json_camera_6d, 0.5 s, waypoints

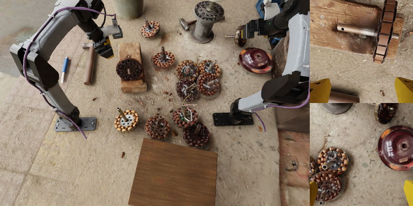R 434 -291 732, -2 -7 100, 100 -4 2, 93. L -205 -245 792, 36 36 86, 31 82 -48, 68. Camera 844, 0 -42 -91
{"right": {"position": [0.434, -0.291, 0.732], "rotation": [-0.036, -0.997, -0.066, 0.999, -0.037, 0.020], "gripper": 0.093}, "left": {"position": [-0.205, -0.245, 0.792], "rotation": [0.881, -0.437, -0.182, 0.310, 0.823, -0.476], "gripper": 0.068}}

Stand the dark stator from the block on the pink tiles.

{"right": {"position": [0.434, -0.291, 0.732], "rotation": [-0.036, -0.997, -0.066, 0.999, -0.037, 0.020], "gripper": 0.093}, "left": {"position": [-0.172, -0.221, 0.803], "rotation": [0.904, -0.345, -0.254, 0.167, 0.830, -0.533], "gripper": 0.067}}
